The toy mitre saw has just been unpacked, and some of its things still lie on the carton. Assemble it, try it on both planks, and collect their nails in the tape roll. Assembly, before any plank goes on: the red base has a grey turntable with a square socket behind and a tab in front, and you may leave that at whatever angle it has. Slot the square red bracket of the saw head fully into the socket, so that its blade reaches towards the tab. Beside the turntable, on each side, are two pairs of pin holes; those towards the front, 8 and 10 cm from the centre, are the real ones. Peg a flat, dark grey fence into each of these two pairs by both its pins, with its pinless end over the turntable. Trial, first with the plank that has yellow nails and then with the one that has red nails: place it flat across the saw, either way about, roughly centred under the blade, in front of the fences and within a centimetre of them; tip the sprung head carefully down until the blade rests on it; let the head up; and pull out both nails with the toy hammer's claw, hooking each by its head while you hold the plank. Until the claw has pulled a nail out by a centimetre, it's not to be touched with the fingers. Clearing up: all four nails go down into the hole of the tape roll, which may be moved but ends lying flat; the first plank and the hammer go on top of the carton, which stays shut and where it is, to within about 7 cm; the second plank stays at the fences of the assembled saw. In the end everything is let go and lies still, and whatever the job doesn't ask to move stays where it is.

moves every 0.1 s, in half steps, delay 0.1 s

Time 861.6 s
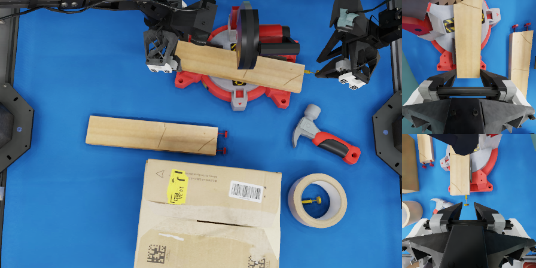C577 R565682330448585498521515597032 L488685333533594489479496402061

R497528487
R502522486
R504516486
R506512488
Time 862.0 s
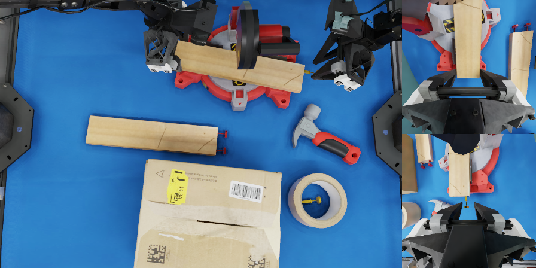C577 R564683330447585498521515597032 L488685333533594489479496402061

R506514488
R506514488
R507512487
R507512487
R506512488
R507512489
R507512487
R507512489
R507512489
R507512489
R507512489
R507512489
R505508491
R504506492
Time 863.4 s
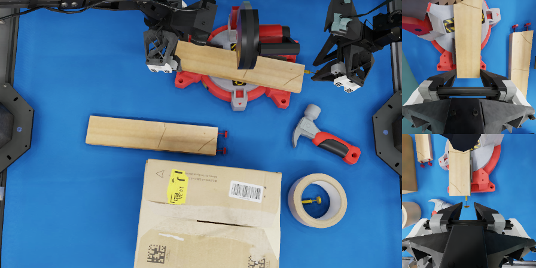C577 R565685329448586497521516597032 L488685333533594489479496402061

R502504496
R503502498
hold
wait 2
R502502499500500500469
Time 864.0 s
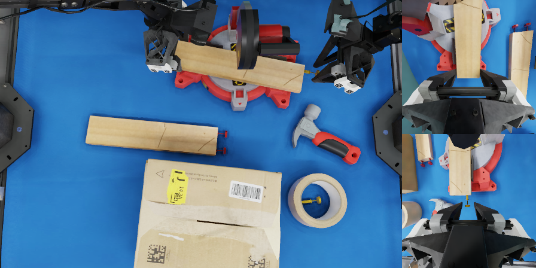C577 R565685329448586496521517596032 L488685333533594489479496402061

R500502497500500500469
R502502499500500500482
R500500500500500500488
R500500500500500500488
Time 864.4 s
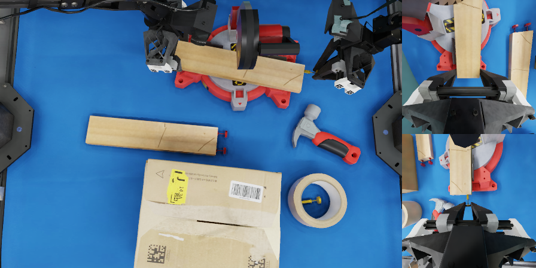C577 R565685328448586496520517596013 L488685333533594489479496402061

R500500500500500500488
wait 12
R509500498
R514500499
R520500497
R526502497
R529500498 L498500504
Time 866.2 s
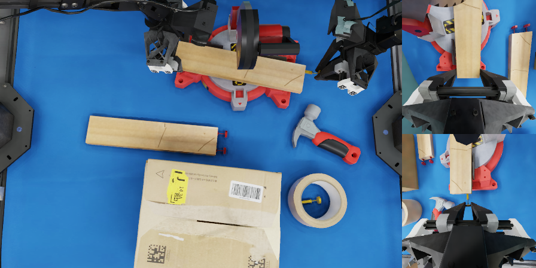C577 R567685328448585496520516597013 L488685332533594489479496402061

R528498496
R533498494
R538500493
R536488474502494496490
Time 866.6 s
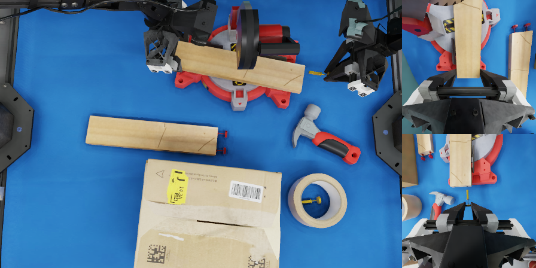C577 R573685327448585496520516597013 L488685332533594489479496402061

R534474456502488493490
R522458427506476488490
R510450406506466482490
R497458403506462482490
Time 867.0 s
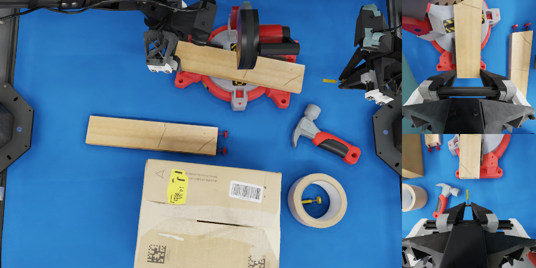C577 R577678317454589494511512599013 L488685332533594489478496402061

R490466413506464482490
R487470431506472485490
R479472435509472488490
R475474433509472488490
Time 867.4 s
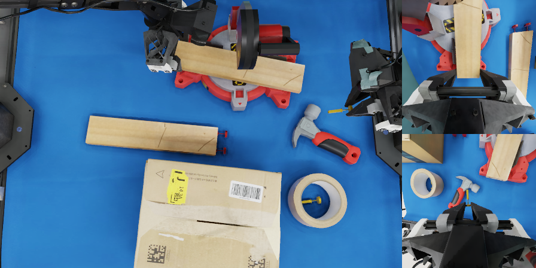C577 R576674302466593489494510599013 L488685333533594489479496402061

R474476434509472488490
R472476433509472488490
R471478431510474487490
R472478428510474487490
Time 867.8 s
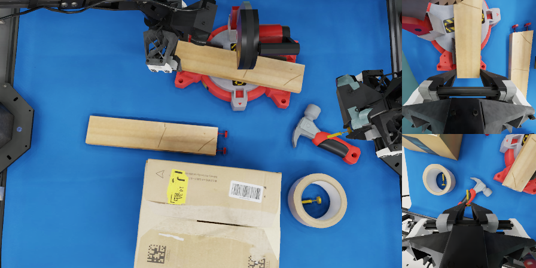C577 R573671289476596488479506597013 L488685333533594489479496402061

R472484425511474489490
R471488424511476489490
R469490422510476490490
R471498424510476490490
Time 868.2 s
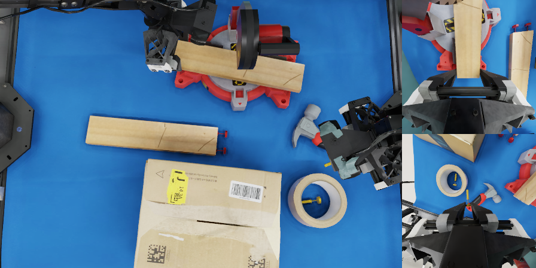C577 R570670276487599492464503593013 L488685333533594489479496402061

R474502431510480490490
R477504442509484493490
R480502452506488495490
R480500462506490498490
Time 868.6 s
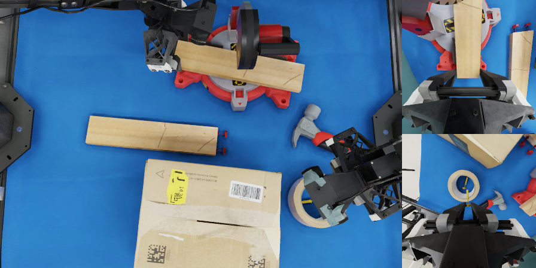C577 R567672266495600496454501589013 L488685333533594489479496402061

R483504472504494499490
R486508478503496500490
R486510483
R488508484500498503490
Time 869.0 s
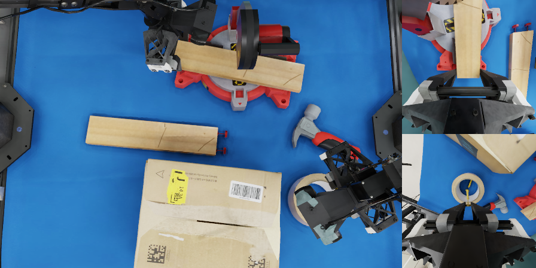C577 R566674263498600499452500587013 L488685333533594489479496402061

R488506484500498503490
R488506484501496502490
R488504484
R487500487
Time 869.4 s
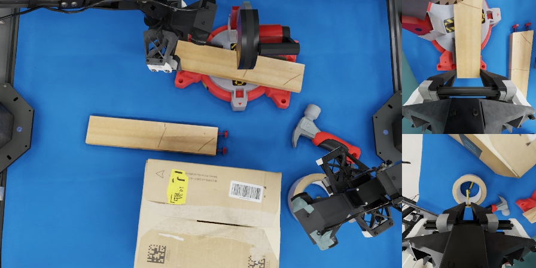C577 R566676262500600500450500587013 L488685333533594489479496402061

R487496490
R488494491
R489492493
R488492494
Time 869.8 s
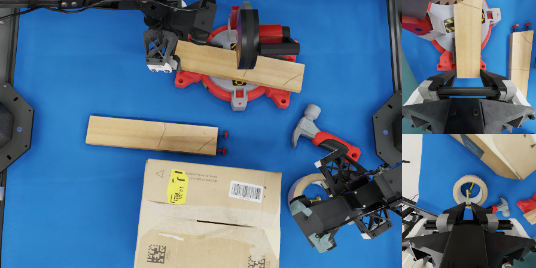C577 R566677261500600500450500586013 L488685333533594489479496402061

R489492493
R489492493
R489492493
R489492493
R489492493
R491494495
R495496497
R499498498
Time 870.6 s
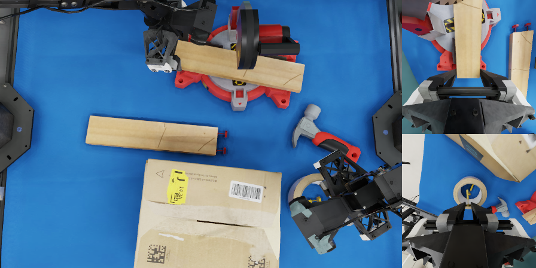C577 R565676261498600500450499586013 L488685333533594489479496402061

R497498500
hold
hold
hold
R497498500
R499498498
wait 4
R500516500 L499490496
R500530500 L498482491
R503542500 L497474480
R507548502 L494470469
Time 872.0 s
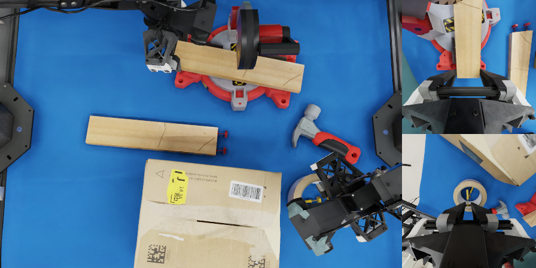C577 R563679260496600499450499587013 L488684332532594489479496402061

R509548505 L486472447
R509548505 L480480426
R511534504 L483488442
R511524504 L478486443
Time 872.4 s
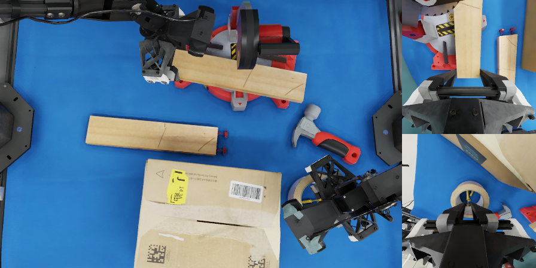C577 R563685260496600499450499587013 L487680322533594489478496403061

R511520504 L470484439
R512518506 L474482447
R511512507 L467478442499500498490
R511510507 L457474442498498497490
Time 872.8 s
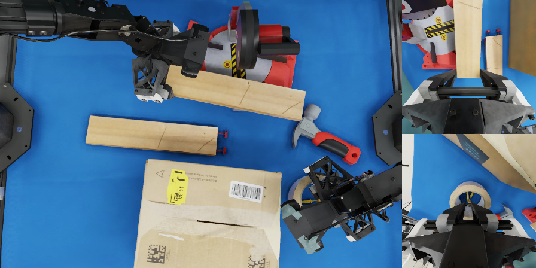C577 R563687260496600499450499587013 L484676312534594489478496402061

R512510506 L454468447499496496490
R512510506 L449466448500494497490
R511508507 L445464446499494498490
R511508507 L441464447499494498490
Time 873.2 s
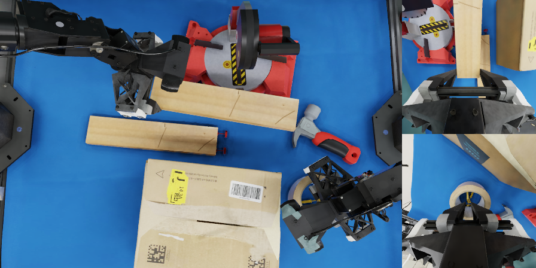C577 R563687260496600499450499587013 L477669303538592489482496402061

R511508507 L454480465
R511508507500500497514 L456480463501496502490
R511508507500500497507 L451478457
R509506505 L445472446500496503490
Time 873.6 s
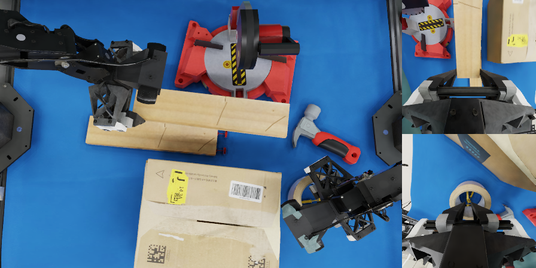C577 R564687260496600499450499587021 L470662296539591491486496401061

R507504505 L458484459
R505504503 L461492457
R505504503 L458494449
R505504503 L452490436501498504490
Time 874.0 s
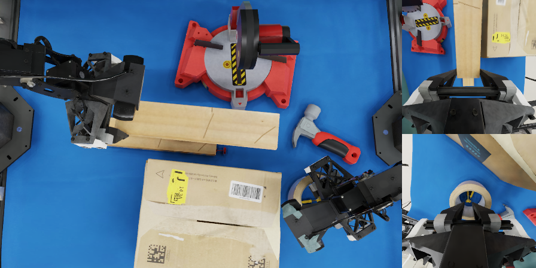C577 R564687260497600499450499587020 L464657287540591490488495401061

R505504503 L463498456
R505504503 L471510454503500508490
R504502505 L472518445505498509490
R502502503 L470520429503502510490
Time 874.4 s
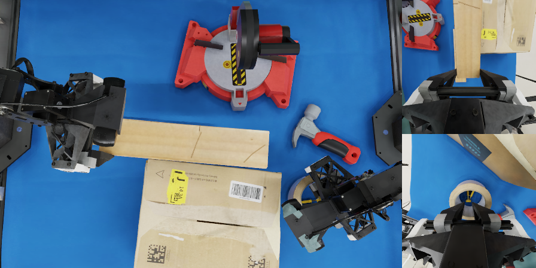C577 R564688260497600499450499587020 L459655276539592491490495401061

L482526432505504509490
L498532446505502509490
L506532462506502508490
L517528476505502503490
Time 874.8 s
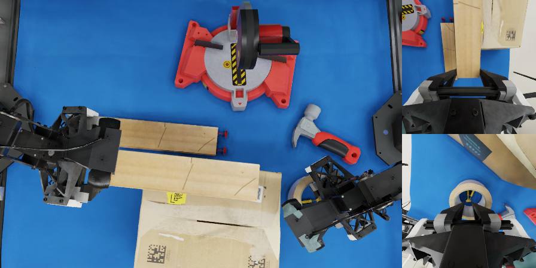C577 R564688260497600499450499587020 L457658265534593491488495401060

L524526486
L524526491
L522524496
L519522498
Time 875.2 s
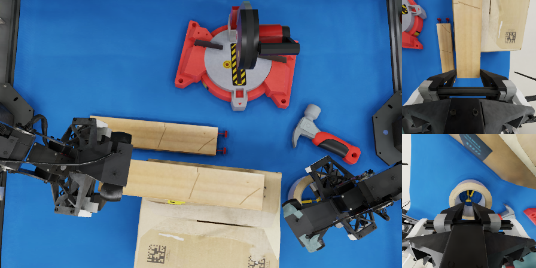C577 R564688260497600499450499587020 L460662263534594492488496401060

L517520499
L516516500
L511518501
L512520503
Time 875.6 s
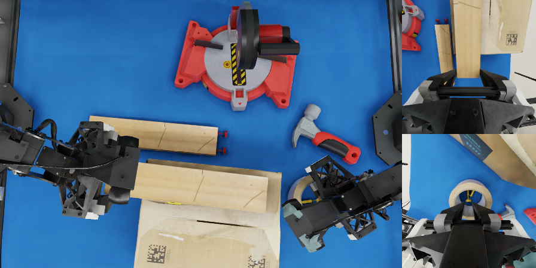C577 R564688260497600499450499587020 L461664263534594492488496401060

L510518503
L507514505
L504510505
L504508505
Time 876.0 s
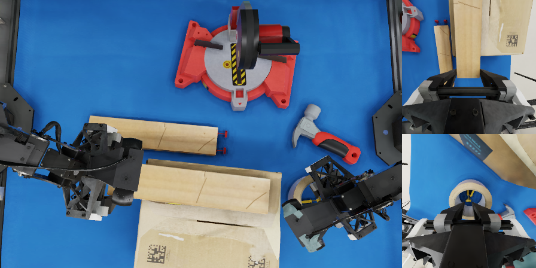C577 R564688260497600499450499587020 L462665262534594492487496401061

L502508506
L504508505
L502510506
L502510506
L502508506
L502508506
L502508506
L502508506
L502510506
L502508506
L502504503
L502504503
L502504503
L502504503
L502502503
L502502503
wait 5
R501482502 L500502500498500501514
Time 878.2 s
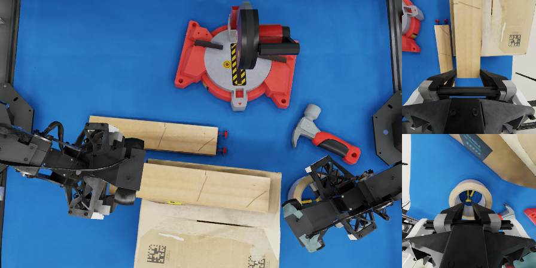C577 R564688260497600499450499587020 L462666263534594493487497401061

R501464502 L500502500498500501508
R499448498 L500500500500500500506
R493442495 L499492498
R491440495 L499484498
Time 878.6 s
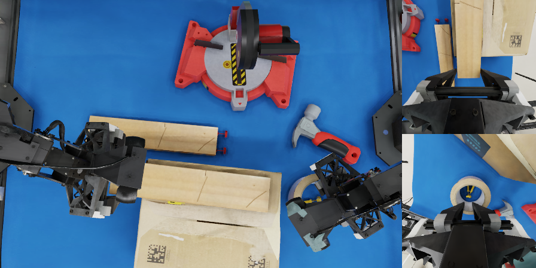C577 R566682261499600500450500586020 L463666263534594493488497401067

R491438495 L499476498
R491456495 L500462497
R491474495 L500454497
R489486496 L500450497
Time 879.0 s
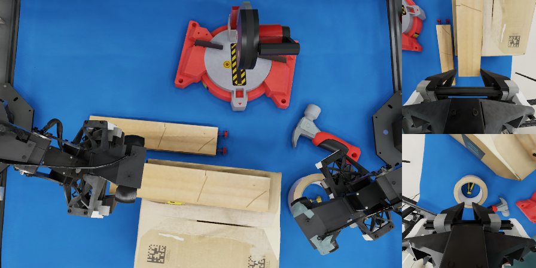C577 R566675261499600500449500586020 L463662263533594493489497401067

R489490496 L499452498
R489490496 L478456514496502498500
R488490494 L458462528495504497500
R488490494 L445486543493504495500
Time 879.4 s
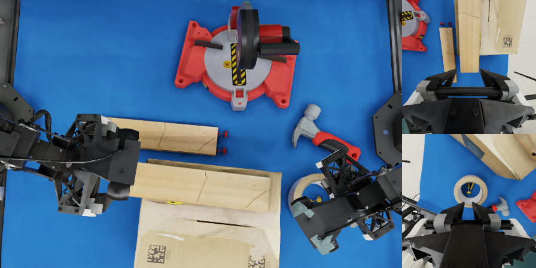C577 R566675261499600500449500586020 L460654265535593491487495401067

R489490493 L437514552495504497500
R491490495 L441524549
R488490494 L455542546497500500500
R489490493 L465558546499500498500
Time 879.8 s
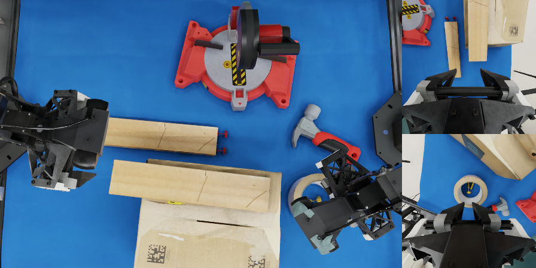C577 R566675261499600500449500586020 L451657274537592489486493401067

R491490495 L471564543
R489490493 L478570543500498497500
R491490495 L484576541
R488490494 L488578540500496497500
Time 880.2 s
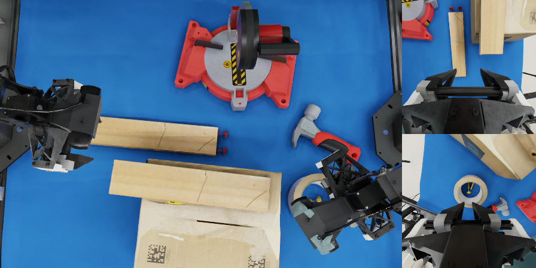C577 R566675261499600500449500586020 L449667282540591489486495401067

R489490493 L488558527
R491490495 L489556524501496502500
R489490493 L489560524504498502500
R489490493 L489562524
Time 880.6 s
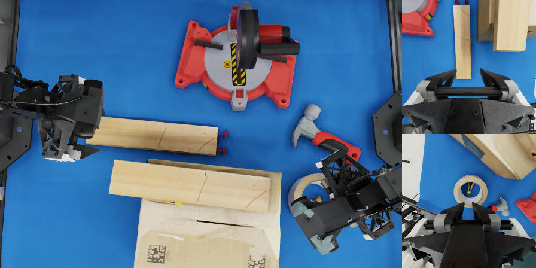C577 R566675261499600500449500586020 L449676288542590492488496401067

R491490495 L488556520502498503500
R489490493 L488542517
R489490493 L485538510
R491490495 L481534505501498507500
